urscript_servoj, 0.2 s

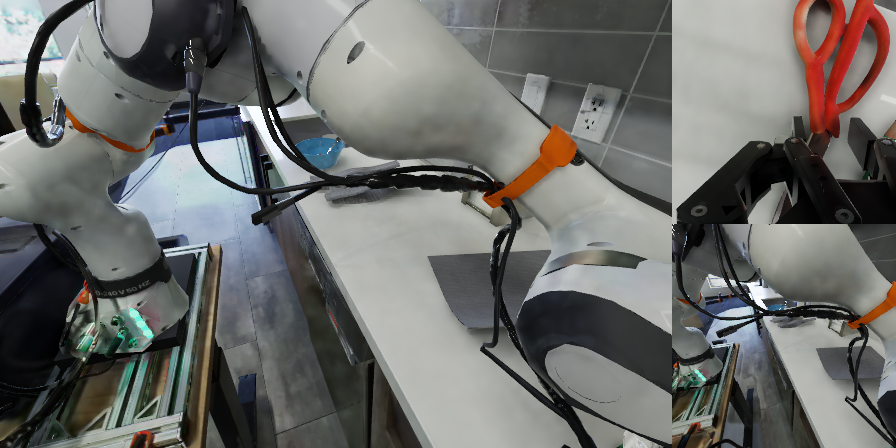R joints -25 50 -25 -80 24 125 -80, 527 -502 20, 0 0 -100, -41 91 0, 38. Camera 275 -537 475, 16 82 -55, 97 -22 -4
servoj([-0.4330, 0.8659, -0.4377, -1.3986, 0.4174, 2.1898, -1.4029])
rq_move(144)

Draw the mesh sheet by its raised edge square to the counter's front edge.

servoj([-0.4145, 0.8009, -0.4532, -1.4212, 0.3955, 2.1481, -1.3888])
